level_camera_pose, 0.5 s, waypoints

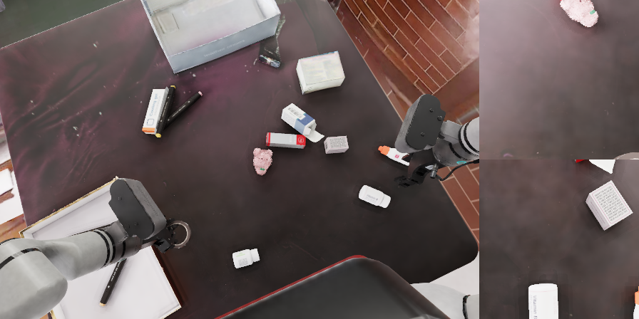R 347 661 171, -5 100 3, 43 0 90, 49. L -153 672 53, 32 92 24, 60 1 -80, 8. Camera 751, -1 96 28, 100 1 0
R587665293495600503543500590049 L462668263532592524560501420008

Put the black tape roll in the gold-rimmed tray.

R594669298495600502543501590044 L447669240537592514536500407000
